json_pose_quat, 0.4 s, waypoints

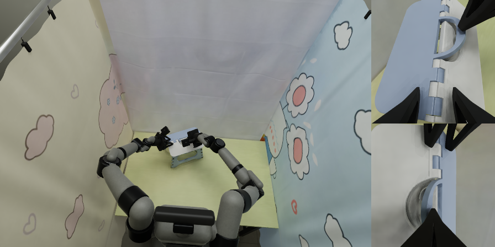R 532 18 250, 26 63 -73, 74 35 57, 0. L 515 119 231, 35 -72 -60, -85 -52 12, 37. Camera -124 6 1408, 56 2 -83, 7 -100 3
{"right": {"position": [0.532, 0.018, 0.250], "rotation": [0.033, -0.439, -0.821, -0.364], "gripper": 0.000}, "left": {"position": [0.515, 0.119, 0.231], "rotation": [0.266, 0.792, -0.414, 0.362], "gripper": 0.037}}

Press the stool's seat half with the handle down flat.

{"right": {"position": [0.524, 0.016, 0.220], "rotation": [0.031, -0.434, -0.823, -0.365]}, "left": {"position": [0.509, 0.122, 0.208], "rotation": [0.267, 0.799, -0.409, 0.351], "gripper": 0.038}}
